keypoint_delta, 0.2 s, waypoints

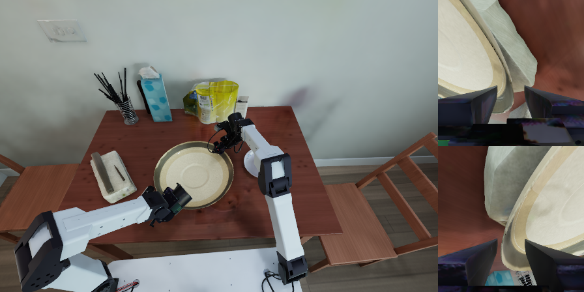R -14 744 581, -59 80 13, -60 -34 -72, 36. L -212 741 330, -26 79 56, -56 35 -75, 36. Camera 831, 0 77 63, 100 0 0

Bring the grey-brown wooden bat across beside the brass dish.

R503485503502500504496498497 L495478496499502496504498503
